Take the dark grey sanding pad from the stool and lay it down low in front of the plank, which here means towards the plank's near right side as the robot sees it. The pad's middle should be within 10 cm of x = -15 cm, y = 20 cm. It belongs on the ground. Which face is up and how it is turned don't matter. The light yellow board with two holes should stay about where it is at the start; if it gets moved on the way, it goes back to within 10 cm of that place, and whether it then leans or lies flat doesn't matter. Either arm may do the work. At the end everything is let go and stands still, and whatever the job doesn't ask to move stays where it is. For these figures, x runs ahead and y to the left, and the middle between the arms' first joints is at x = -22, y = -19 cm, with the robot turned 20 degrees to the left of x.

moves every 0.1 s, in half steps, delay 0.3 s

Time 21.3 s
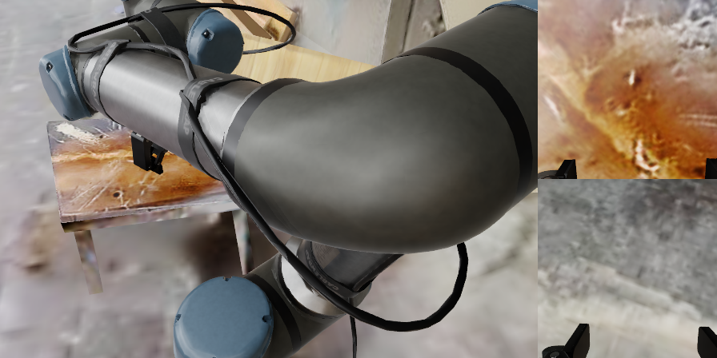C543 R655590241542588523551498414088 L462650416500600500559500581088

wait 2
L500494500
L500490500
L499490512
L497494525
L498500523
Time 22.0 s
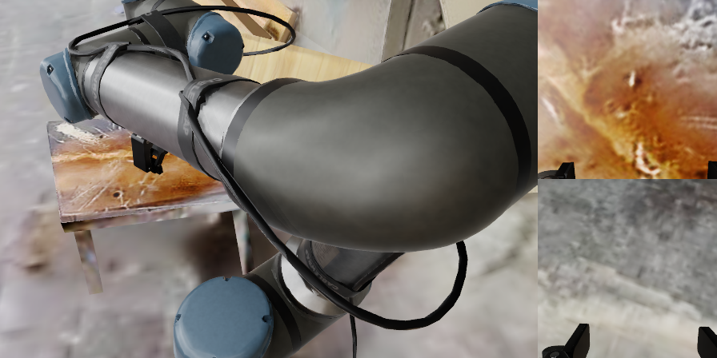C543 R655590241542588523551498414088 L462651416500600500559500581088

L499502512
L501502503
L502506501
L502504501
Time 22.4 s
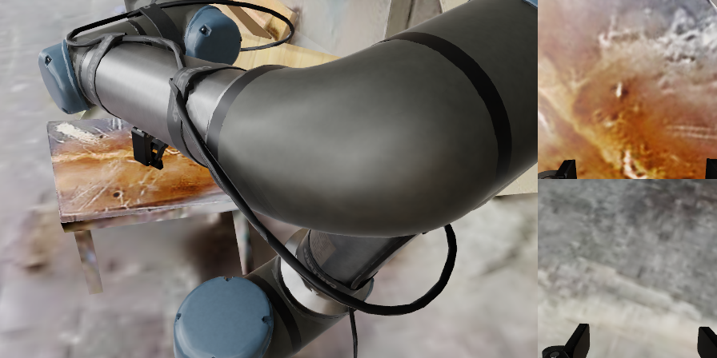C543 R655590241542588523551498414088 L461650419500600500559500581088

hold
hold
hold
hold
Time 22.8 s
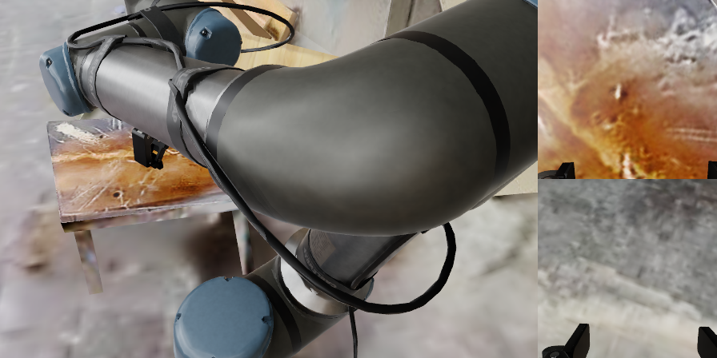C543 R655590241542588523551498414088 L461651419500600500559500581088

L502500504
hold
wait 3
L500494500
L500488500
